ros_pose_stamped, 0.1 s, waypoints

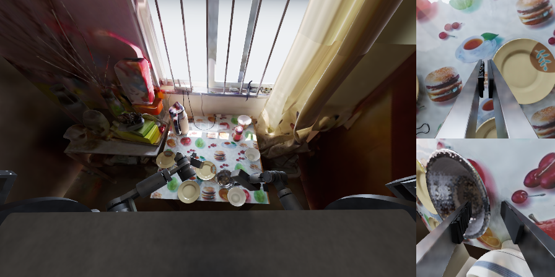R 385 -172 34, 21 44 -87, -38 -79 -49, 40. L 516 88 82, 39 -17 -91, -40 -91 0, 4. Base. Camera 62 2 976, 59 -1 -81, -1 -100 0
right_pose: {position: {x: 0.3847, y: -0.1724, z: 0.0338}, orientation: {x: -0.944, y: 0.215, z: -0.055, w: 0.245}}
right_gripper: {position: 0.0403}
left_pose: {position: {x: 0.5162, y: 0.0877, z: 0.0816}, orientation: {x: 0.955, y: -0.202, z: 0.213, w: 0.043}}
left_gripper: {position: 0.0043}
base: {forward: 0.0000, left: 0.0000, turn_left: 0.000}

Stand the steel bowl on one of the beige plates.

right_pose: {position: {x: 0.3853, y: -0.1706, z: 0.0324}, orientation: {x: -0.944, y: 0.215, z: -0.055, w: 0.244}}
right_gripper: {position: 0.0398}
left_pose: {position: {x: 0.5164, y: 0.0877, z: 0.0818}, orientation: {x: 0.955, y: -0.202, z: 0.212, w: 0.043}}
left_gripper: {position: 0.0047}
base: {forward: -0.0008, left: -0.0005, turn_left: 0.000}
